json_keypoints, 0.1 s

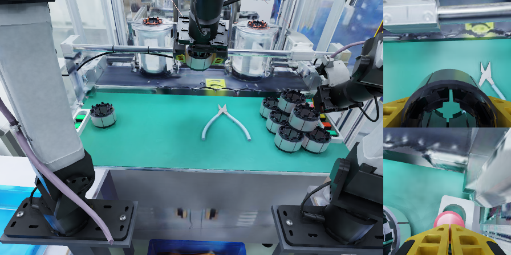R 341 -322 14, 68 6 -73, 16 -98 7, 0. L 316 18 147, 49 5 -87, 0 -100 -6, 59. Camera -208 29 376, 77 0 -64, 2 -100 2
{"right": {"points": [259.2, -329.3, 101.5, 339.2, -312.3, 13.1, 342.5, -332.0, 14.5]}, "left": {"points": [257.0, 12.0, 251.1, 316.0, -21.6, 144.6, 316.3, 57.2, 149.2]}}

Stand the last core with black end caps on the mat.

{"right": {"points": [259.2, -328.2, 99.4, 337.4, -311.3, 9.5, 340.7, -331.0, 10.8]}, "left": {"points": [246.1, 25.8, 237.0, 301.5, 9.3, 130.1, 302.5, 47.0, 131.5]}}
